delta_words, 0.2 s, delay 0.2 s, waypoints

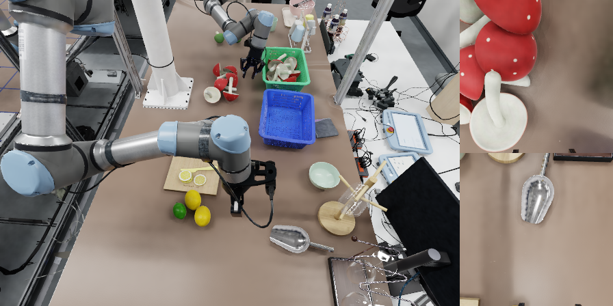R 33 679 294, 9 99 -6, -8 -5 -100, 52. L 110 879 1140, -23 94 -24, 94 28 18, 51. Camera 1011, 1 82 58, 100 -1 0

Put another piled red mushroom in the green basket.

R left 1 tipaway 0 open 1 L left 81 down 33 near 2 tipaway 8 tipleft 9 open 1
